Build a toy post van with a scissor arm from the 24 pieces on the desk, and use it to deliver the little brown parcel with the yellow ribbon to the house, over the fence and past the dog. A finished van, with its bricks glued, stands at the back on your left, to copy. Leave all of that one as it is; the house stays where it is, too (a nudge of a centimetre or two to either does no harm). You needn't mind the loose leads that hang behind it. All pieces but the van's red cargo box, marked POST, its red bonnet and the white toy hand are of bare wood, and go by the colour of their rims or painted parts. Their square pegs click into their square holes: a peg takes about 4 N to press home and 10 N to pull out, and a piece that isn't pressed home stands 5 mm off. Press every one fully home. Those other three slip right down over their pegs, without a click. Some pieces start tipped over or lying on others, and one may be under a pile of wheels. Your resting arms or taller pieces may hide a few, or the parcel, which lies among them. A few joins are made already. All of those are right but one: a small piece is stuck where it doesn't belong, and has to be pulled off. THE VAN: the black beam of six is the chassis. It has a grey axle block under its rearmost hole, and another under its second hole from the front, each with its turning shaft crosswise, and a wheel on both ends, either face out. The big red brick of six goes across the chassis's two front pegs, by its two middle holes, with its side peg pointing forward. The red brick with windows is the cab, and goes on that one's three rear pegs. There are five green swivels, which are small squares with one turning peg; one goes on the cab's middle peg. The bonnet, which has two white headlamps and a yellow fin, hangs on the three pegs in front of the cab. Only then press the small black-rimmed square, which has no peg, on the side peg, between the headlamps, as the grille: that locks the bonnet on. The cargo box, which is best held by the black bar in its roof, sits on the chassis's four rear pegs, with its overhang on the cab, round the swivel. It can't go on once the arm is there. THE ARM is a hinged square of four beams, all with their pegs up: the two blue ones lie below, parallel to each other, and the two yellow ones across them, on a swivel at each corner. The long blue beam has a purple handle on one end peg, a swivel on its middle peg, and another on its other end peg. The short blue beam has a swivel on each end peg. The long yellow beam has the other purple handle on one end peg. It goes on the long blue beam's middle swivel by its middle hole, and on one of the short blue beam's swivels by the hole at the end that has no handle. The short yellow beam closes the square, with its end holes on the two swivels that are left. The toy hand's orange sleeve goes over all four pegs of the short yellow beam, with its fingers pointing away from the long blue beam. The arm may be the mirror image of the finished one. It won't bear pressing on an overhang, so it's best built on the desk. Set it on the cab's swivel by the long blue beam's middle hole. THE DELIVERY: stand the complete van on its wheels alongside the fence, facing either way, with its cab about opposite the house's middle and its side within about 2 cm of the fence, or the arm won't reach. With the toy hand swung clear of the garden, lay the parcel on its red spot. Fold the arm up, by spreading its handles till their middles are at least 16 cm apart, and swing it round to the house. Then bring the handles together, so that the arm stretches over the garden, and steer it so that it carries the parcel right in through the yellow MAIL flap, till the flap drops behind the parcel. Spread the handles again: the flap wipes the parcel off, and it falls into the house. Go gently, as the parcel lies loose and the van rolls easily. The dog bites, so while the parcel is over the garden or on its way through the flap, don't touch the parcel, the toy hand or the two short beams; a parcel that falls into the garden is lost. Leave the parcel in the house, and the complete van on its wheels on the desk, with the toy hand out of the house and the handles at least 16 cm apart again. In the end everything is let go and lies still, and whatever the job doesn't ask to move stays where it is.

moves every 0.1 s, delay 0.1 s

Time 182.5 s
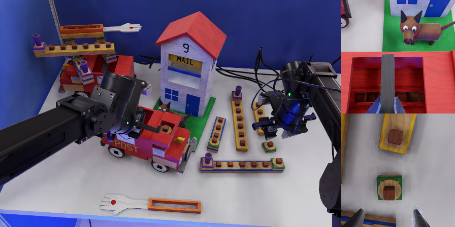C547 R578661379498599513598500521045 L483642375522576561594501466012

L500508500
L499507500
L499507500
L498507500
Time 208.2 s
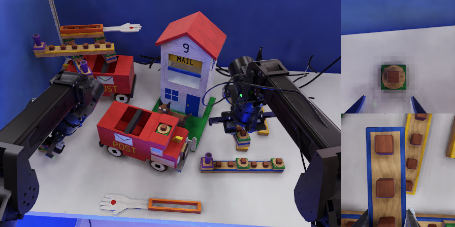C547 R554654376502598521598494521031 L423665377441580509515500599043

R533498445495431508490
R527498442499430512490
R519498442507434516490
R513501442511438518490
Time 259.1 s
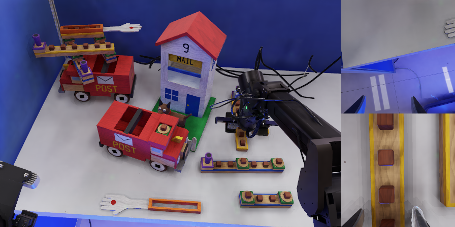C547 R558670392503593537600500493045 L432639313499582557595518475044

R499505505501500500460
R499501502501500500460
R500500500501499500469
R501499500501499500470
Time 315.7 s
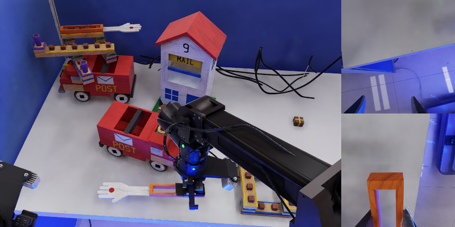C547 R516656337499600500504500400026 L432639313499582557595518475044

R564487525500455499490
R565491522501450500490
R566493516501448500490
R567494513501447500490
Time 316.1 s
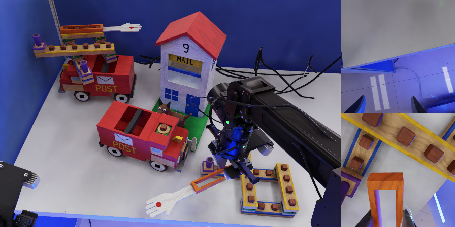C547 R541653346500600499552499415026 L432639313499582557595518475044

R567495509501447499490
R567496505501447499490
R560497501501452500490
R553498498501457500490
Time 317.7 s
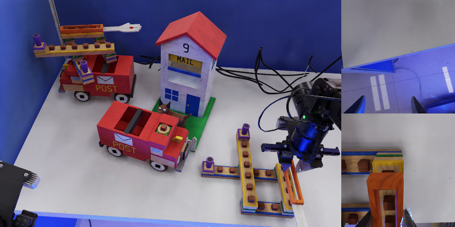C547 R578655349500600499600500493026 L432639313499582557595518475044

R500504500501500501490
R500508500
R499508500
R499504501
R499502501
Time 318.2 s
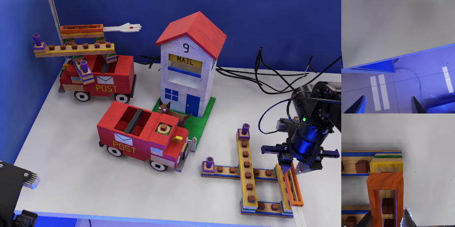C547 R578657349500600499600500493026 L432639313499582557595518475044

hold
hold
hold
hold
hold
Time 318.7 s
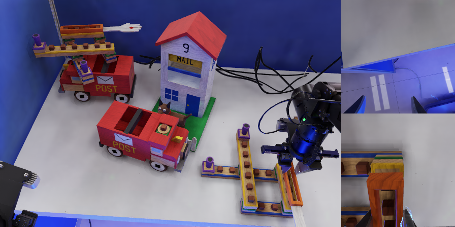C547 R578657349499600500600501493026 L432639313499582557595518475044

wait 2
R500503500
R500505500
R500507500
R499508500
R499508500
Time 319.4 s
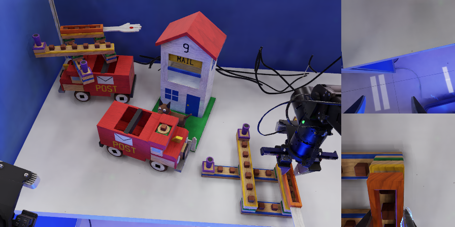C547 R578659349499600500600501493026 L432639313499582557595518475044

R500508500
R500505500
R500504500
R500503499
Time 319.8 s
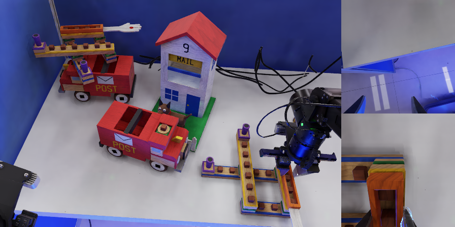C547 R578660349499600500600501493026 L432639313499582557595518475044

R500502499
hold
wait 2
R500501500500500500515
R500501500500500500515
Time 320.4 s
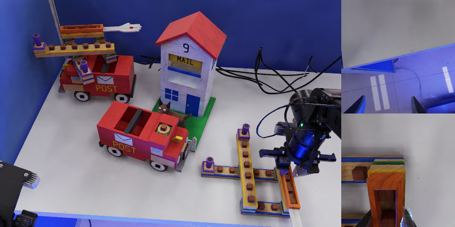C547 R578661349499600500600501493026 L432639313499582557595518475044

R500501500500500500513
hold
hold
hold
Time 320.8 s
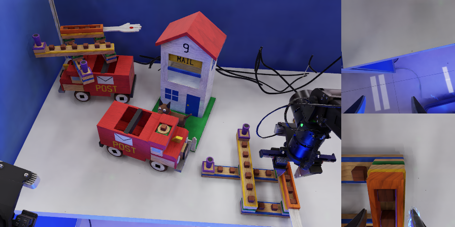C547 R578661349499600500600501493039 L432639313499582557595518475044

hold
R500493500
R501485500
R499477500501500499500
R497473500503500499500
R482482503515498495500
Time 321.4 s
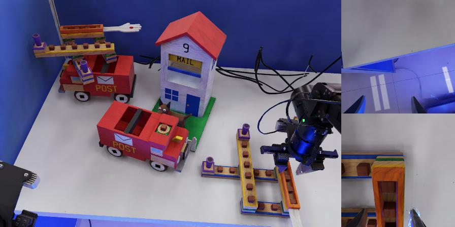C547 R578656349499600501600501493039 L432639313499582557595518475044

R468492507527498491500
R454499506540498492505
R451499503549500496505
R461494499546503501500
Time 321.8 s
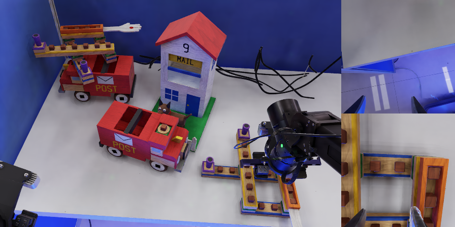C547 R564656346507594533600493498042 L432639313499582557595518475044

R470489499540504506500
R485492505527504506500
R493496511516503504500
R498496511508502502500
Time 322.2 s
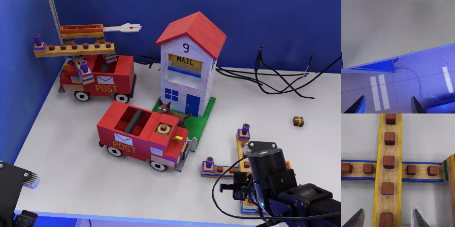C547 R554657343505574567600498495044 L432639313499582557595518475044

R500497507504501501500
R500497504503501501500
R500497503
R501497503
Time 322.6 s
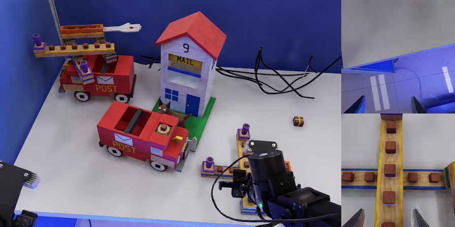C547 R554657345504572570600499494044 L432639313499582557595518475044

R500496503
R500497503
R501498502
R501498501
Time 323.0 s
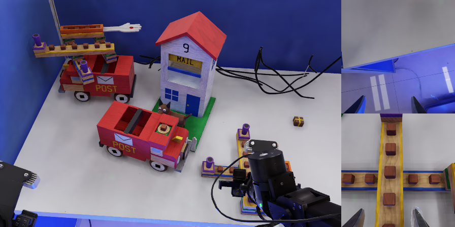C547 R554657345504571570600500494044 L432639313499582557595518475044

hold
hold
R500505507
R500510513500501500500
R500516518
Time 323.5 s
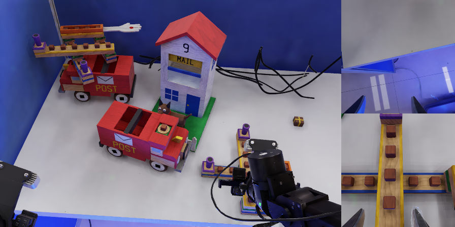C547 R554658347505571571600500493044 L432639313499582557595518475044

R501518520
R500514517
R499509513
R498503507501499500460
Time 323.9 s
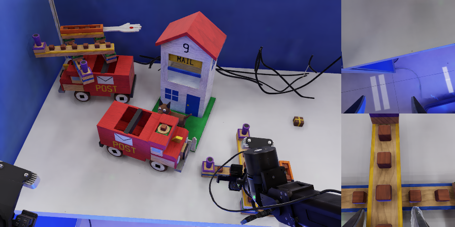C547 R555664353506571570600500491044 L432639313499582557595518475044

R498502503500499500460
R499501501500499500470
R499501501500499500470
R499500501500499500470
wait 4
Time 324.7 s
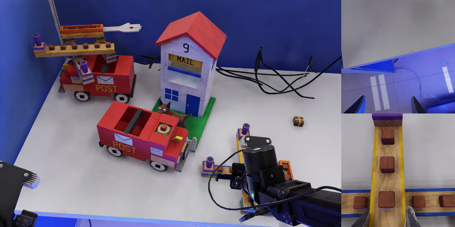C547 R554664354506571571600500492031 L432639313499582557595518475044

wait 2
R500498500
R500496500
R500490500
R500484500
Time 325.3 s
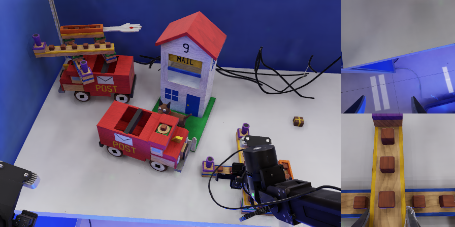C547 R554664354505571570600500493031 L432639313499582557595518475044

R501475501
R501467504
R500461506
R500458506
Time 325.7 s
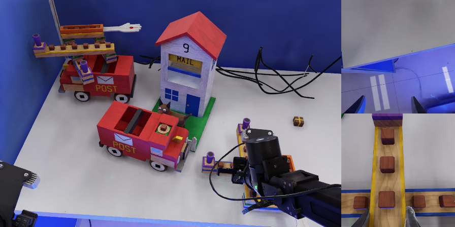C547 R554657354504572569600501493031 L432639313499582557595518475044

R500454504
R501452503
R500454501501500499490
R498457500501498499490
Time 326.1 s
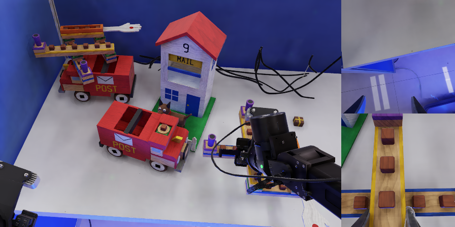C547 R553642356504572570600501493031 L432639313499582557595518475044

R492463499501493499490
R486467500502489499490
R477472502502482499490
R471474503502477499490
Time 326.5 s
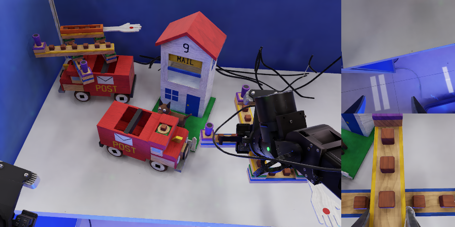C547 R549630357497572569600500504031 L432639313499582557595518475044

R463479504502471500490
R457485503502468499490
R454490502502465499490
R453491501503464500490
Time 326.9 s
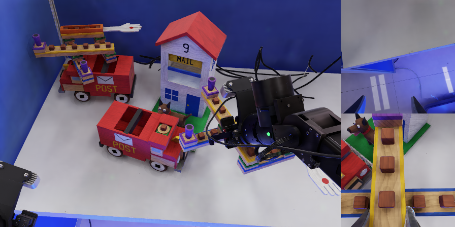C547 R536625358473572563592500539031 L432639313499582557595518475044

R455492500503464500490
R456492498503465500490
R460491495502468501490
R464491493502471501490
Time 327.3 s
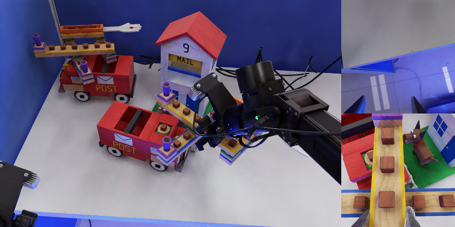C547 R520625359449572546567500574031 L432639313499582557595518475044

R470492493502475501490
R473493492502478501490
R480494493502483502490
R485495494501488502490
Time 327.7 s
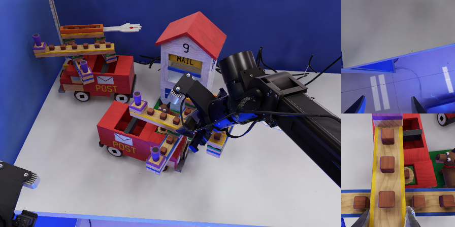C547 R510625358438573530543500590031 L432639313499582557595518475044

R491497496501493502490
R494498496501496502490
R495496497501497503490
R495494497501498503490
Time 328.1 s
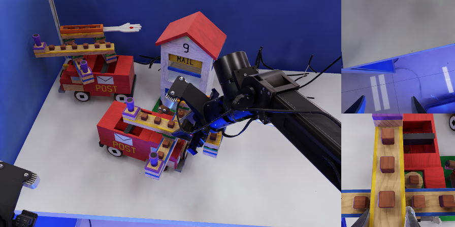C547 R508627357436573525537500593031 L432639313499582557595518475044

R495492498501498503490
R496492498501498503490
R496492498501498503490
R496492498501499503490
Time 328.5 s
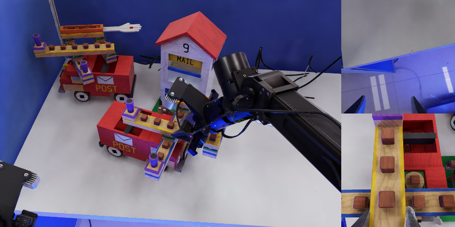C547 R508627357436573525536500593031 L432639313499582557595518475044

R497493498
R498494499
R499495499
R499498499
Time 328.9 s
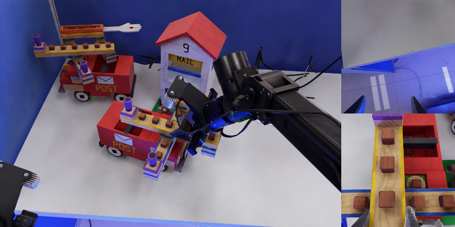C547 R507625356434571525535500594031 L432639313499582557595518475044

R500499500
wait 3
R500500503
R499500505
R497500511
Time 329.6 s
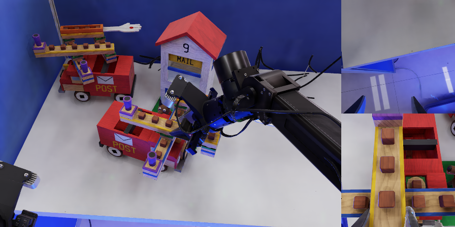C547 R507624357434571525535499594031 L432639313499582557595518475044

R497503515500500500490
R497505517
R497504518500500500490
R497504518
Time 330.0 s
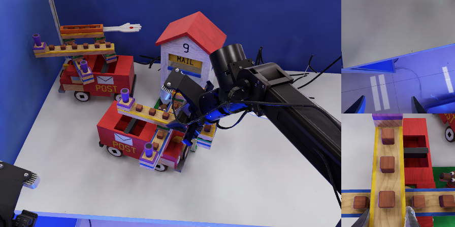C547 R505624362433570526535499594031 L432639313499582557595518475044

R497505515
R499507509
R500509503
R501507501
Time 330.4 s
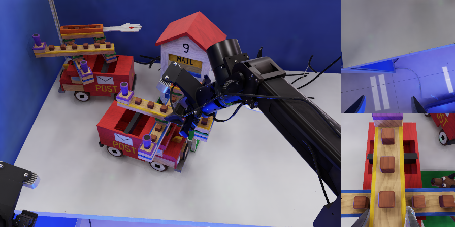C547 R504625367433570527536498593031 L432639313499582557595518475044

R501505501
R501504501
R501504501
R501504501
R501504501
R500504501
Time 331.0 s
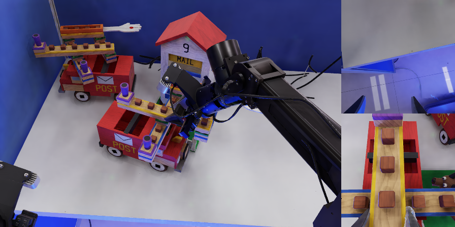C547 R504625367433570526535498594031 L432639313499582557595518475044

R500503501
hold
hold
hold
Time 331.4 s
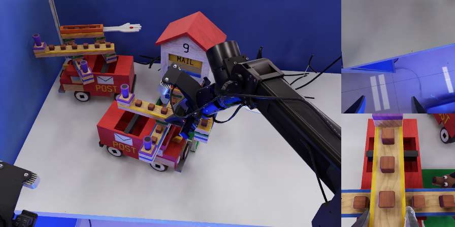C547 R504626367434570526535499594031 L432639313499582557595518475044

hold
R500501500
R500502500501500501490
R500504501
R500504501
R500501500
R500502500
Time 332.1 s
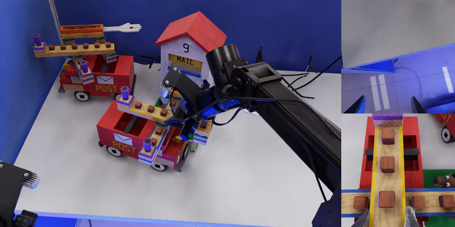C547 R504628367433569526535499594031 L432639313499582557595518475044

hold
hold
R502501500
R502501500
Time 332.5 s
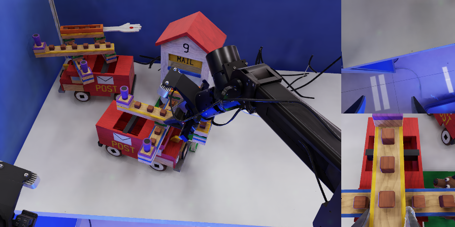C547 R503628367432568526534499594031 L432639313499582557595518475044

R502501500
R502501500
R502501500
R502501500
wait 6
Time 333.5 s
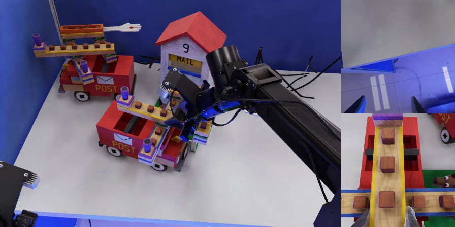C547 R504628367433569527535498594031 L432639313499582557595518475044

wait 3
R501503500499501499490
R502505499
R504510498497501497490
R505514497496501496490
R506518495494502495490
R507523494493502494490
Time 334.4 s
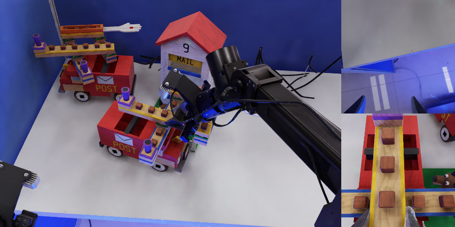C547 R504629367434570527536498593031 L432639313499582557595518475044

R509526493492502493490
R509528492492502493490
R511533491491502491490
R512537490489503490490
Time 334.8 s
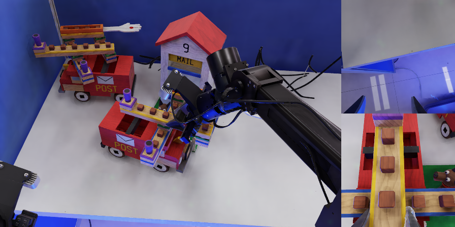C547 R505630367434571527537499593031 L432639313499582557595518475044

R514541489488503488490
R516545488487503487490
R516546488487503487490
R517547487487504486490
R517546487487504486490
R517546487487504486490
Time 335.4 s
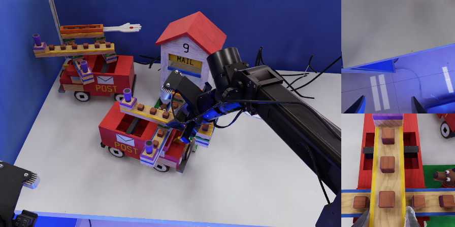C547 R505630367434570527537499593031 L432639313499582557595518475044

R517547487487503486490
R517546487487503486490
R517546487487503486490
R517546487487504486490
R517547487487503486490
R517546487487503486490
R514539490489503489490
R510531492491502491490
R505519496495501495490
R499507500499499499490
R497503501500499500490
R495498502502498502490
R496500502502498501515
R496500502501498501515
R496500502501499501512
R496503500
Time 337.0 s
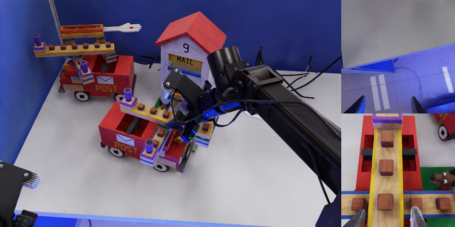C547 R505629368434570528536497593043 L432639313499582557595518475044

R496504499
R496504498
R497503498
R504496496
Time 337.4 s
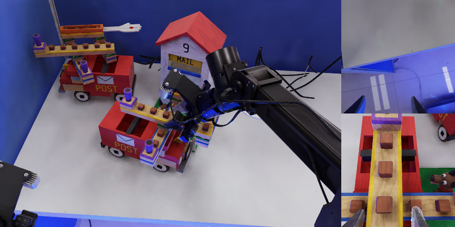C547 R504629368434570528536497593044 L432639313499582557595518475044

R510489494
R517478491
R521467490
R523468498499503500500
